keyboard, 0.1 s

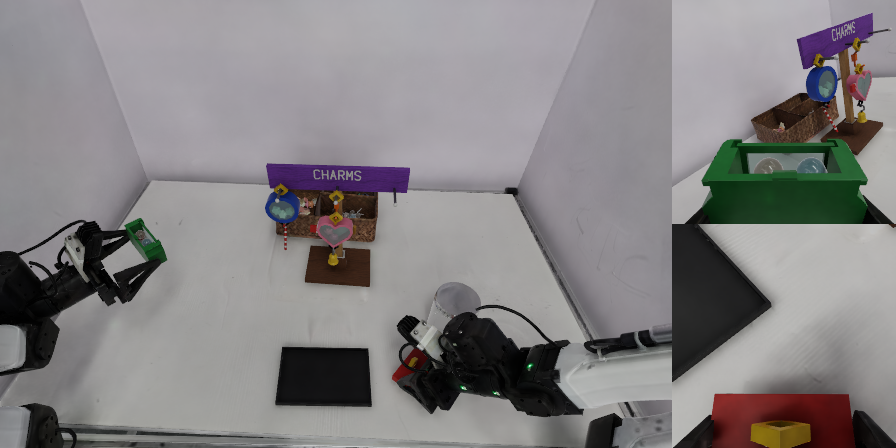R 158 655 340, -51 74 44, 66 0 75, 76. L -333 483 467, 70 -2 72, 70 26 -67, 74. Camera 691, 1 67 75, 100 -2 0

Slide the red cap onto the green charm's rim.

R> x5 L> x6
